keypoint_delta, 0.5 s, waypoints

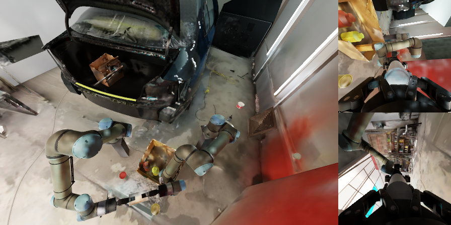R -143 1021 72, -95 -17 -25, -18 98 3, 65. L -196 1014 59, 96 14 25, 15 -99 -5, 66. Camera 1508, 3 77 63, 100 -4 0

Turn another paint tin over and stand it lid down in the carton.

R500500500492539501507460499 L500500500503479499497521501
